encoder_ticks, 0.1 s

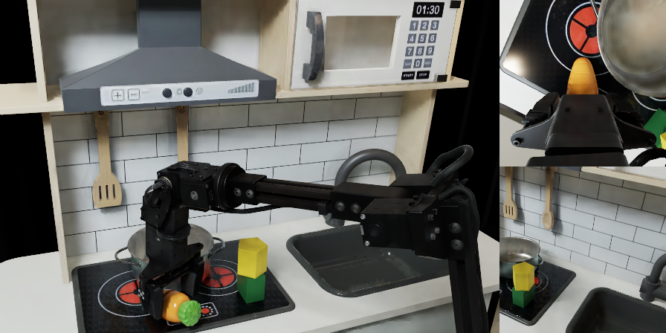R joints 30 16 -7 0 77 4, 321 187 40, 7 3 -100, 44 -90 0, 51. Camera -184 344 425, 83 -42 -37, -44 -90 4
2392,2232,1971,2045,2919,2097,51

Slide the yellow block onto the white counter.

2367,2147,1964,2042,2993,2132,52
